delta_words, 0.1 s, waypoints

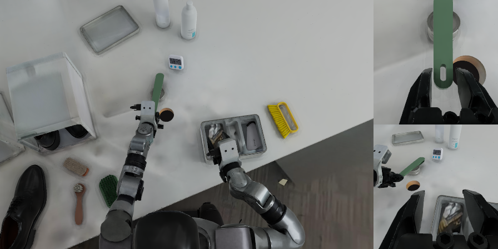R 83 848 258, -30 36 88, 95 1 32, 44. L -136 1015 405, 8 66 75, 99 -1 -10, 26. Camera 1066, -1 94 33, 100 1 0

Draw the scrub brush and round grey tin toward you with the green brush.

R right 0 tipaway 0 open 1 L near 11 cw 1 tipleft 1 close 26
